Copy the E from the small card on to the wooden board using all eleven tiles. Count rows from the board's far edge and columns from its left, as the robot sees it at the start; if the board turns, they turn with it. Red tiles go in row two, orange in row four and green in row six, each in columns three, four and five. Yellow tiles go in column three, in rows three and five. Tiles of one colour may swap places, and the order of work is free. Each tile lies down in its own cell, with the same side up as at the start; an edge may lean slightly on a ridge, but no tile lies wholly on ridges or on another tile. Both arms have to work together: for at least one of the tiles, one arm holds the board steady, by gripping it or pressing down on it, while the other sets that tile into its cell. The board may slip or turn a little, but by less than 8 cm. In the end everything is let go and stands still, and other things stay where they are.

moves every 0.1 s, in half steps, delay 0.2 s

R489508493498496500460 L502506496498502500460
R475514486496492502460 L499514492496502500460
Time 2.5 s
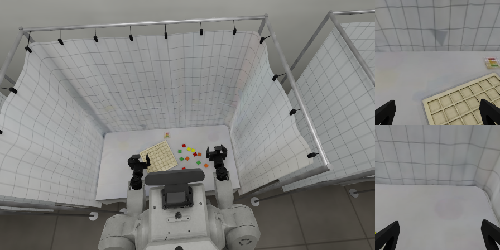C563 R545798365492535593600499509089e552787205 L420802351491540591600503508089e439786194

R458526475492488501471 L499524484492504501460
R443536465490484501492 L502534478490506503460
R443536463490484501500 L502536476490506501461
R449536464490486499500 L504536476490506501478
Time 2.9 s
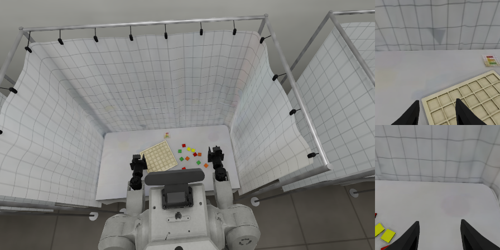C563 R540800362487537592599500514045e553787204 L421804350493541591600504506030e438786193

R447540464490486499500 L504540476490506501500
R439542461490484501500 L504542474488508501500
R462530471492490499500 L499532482492504501500
R464528471492490499500 L499530482492502503500
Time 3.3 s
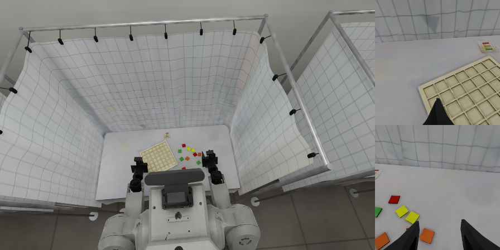C563 R529806356478542588597503524045e554785201 L422809347498546589600505500000e435784190

R450534468492486499500 L504532480492504503500
R439542461490484499500 L506538474490506501500
R458530471492490499500 L500530480492504501500
R464528473494490500500 L499530482492504503500
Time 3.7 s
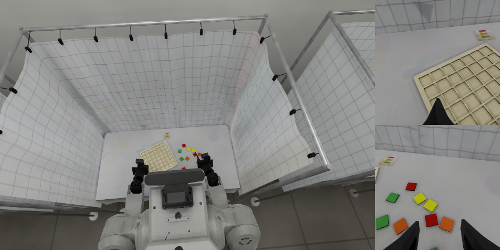C563 R520812351471547583595504531045e556784199 L424814343500550587600506496000e432783188

R452532468492486499500 L504534480492506503500
R441540461490484499500 L504540474490506503500
R458528473494490500500 L498532480492502501500
R464526473494490498500 L501530482492504501500
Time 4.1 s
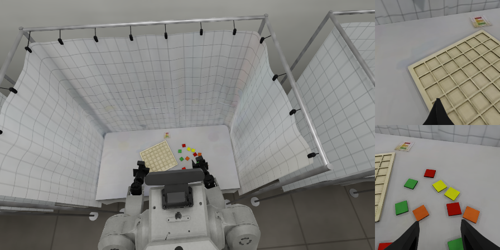C563 R511818346464551578592506538045e557784198 L425818340503554584599508492000e430781186

R456530468492486497500 L504530480492506501500
R451534466492484497500 L502534478492506503500
R462526475494490500500 L497528482492502503500
R473518484494492498500 L499524486492502501500
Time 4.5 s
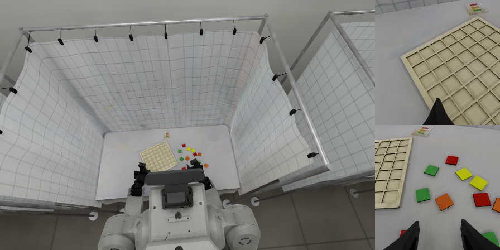C563 R502824340459555572589508545045e558783198 L426823337506557582599508487000e427780184

R475514486494490498500 L501520488494502502500
R475512486496490500500 L497520490494502504500
R481512488498492500500 L497520488494502502500
R485510489498494498500 L497516490
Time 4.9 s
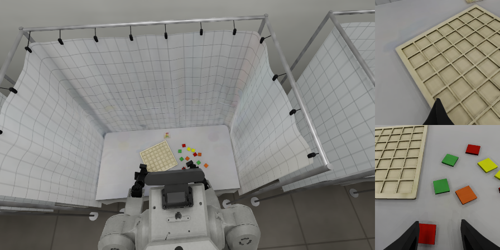C563 R496828337455559567586509550045e558784199 L427826335507560580598509485000e425779183

R485508489498494498500 L497514492496502502500
R485506491498494500500 L497514492
R487508491498494500500 L496514494
R485510489496494500500 L497514492496500502500
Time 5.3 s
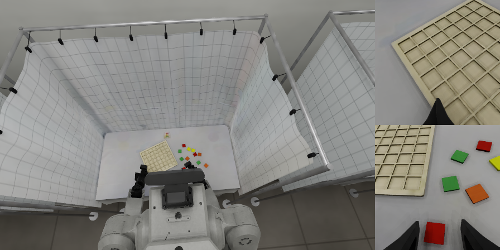C563 R494829336453560565584509553045e559784200 L427828334508561579598510483000e424779183

R491506491 L497512492
R494502496 L496508496
R496500498 L496508498
R496500496 L496506498
